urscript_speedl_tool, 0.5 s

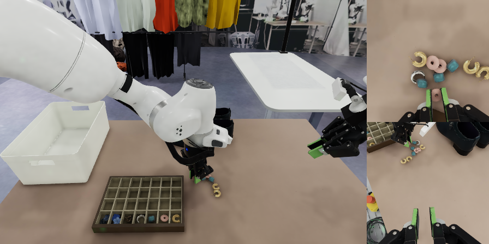R 343 370 405, -53 82 22, 38 0 92, 22. L 38 554 473, 0 100 0, 60 0 -80, 20. Camera 577, 0 57 82, 100 0 0

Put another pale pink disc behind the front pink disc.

speedl(in_tool([0.000, 0.000, 0.000, 0.00, 0.00, 0.00]), a=5) # right
rq_move(192) # right
speedl(in_tool([0.000, 0.000, -0.060, 0.00, 0.00, 0.00]), a=5) # left
rq_move(254) # left
